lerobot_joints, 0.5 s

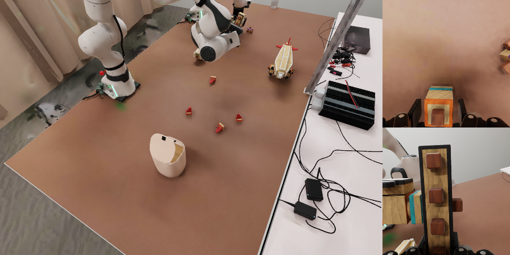R joints -3 17 25 -122 90 118 -123, 497 -101 271, -4 97 -22, 97 -1 -24, 32. L joints -20 2 1 -164 2 166 -118, 338 411 37, 0 0 -100, 99 15 0, 50. Camera 861 -1146 848, -33 52 -78, 87 50 -3
{"right_j1.pos": -2.9, "right_j2.pos": 17.5, "right_j3.pos": 25.1, "right_j4.pos": -122.5, "right_j5.pos": 89.7, "right_j6.pos": 117.6, "right_j7.pos": -123.0, "right_grip.pos": 36, "left_j1.pos": -20.0, "left_j2.pos": 1.9, "left_j3.pos": 0.5, "left_j4.pos": -163.9, "left_j5.pos": 1.6, "left_j6.pos": 166.0, "left_j7.pos": -118.2, "left_grip.pos": 56}

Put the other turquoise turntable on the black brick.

{"right_j1.pos": -2.9, "right_j2.pos": 17.5, "right_j3.pos": 25.1, "right_j4.pos": -122.5, "right_j5.pos": 89.7, "right_j6.pos": 117.6, "right_j7.pos": -123.0, "right_grip.pos": 0, "left_j1.pos": -20.7, "left_j2.pos": 1.9, "left_j3.pos": 1.4, "left_j4.pos": -164.2, "left_j5.pos": 2.7, "left_j6.pos": 166.3, "left_j7.pos": -118.6, "left_grip.pos": 55}
